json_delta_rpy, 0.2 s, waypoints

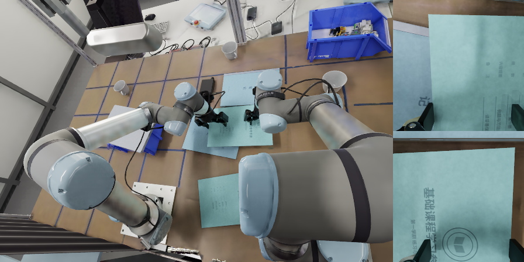R 434 -143 67, -1 15 -99, 6 -99 -15, 88. L 423 60 66, 1 -15 -99, 6 -99 15, 88. Camera 4 -215 927, 39 37 -84, 15 -93 -34

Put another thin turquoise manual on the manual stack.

{"right": {"position": {"x": 22.9, "y": -1.0, "z": 0.0}, "rotation": {"roll": 0.5, "pitch": 0.0, "yaw": -0.5}}, "left": {"position": {"x": 24.1, "y": -5.8, "z": 0.0}, "rotation": {"roll": -0.5, "pitch": 0.0, "yaw": -0.4}}}
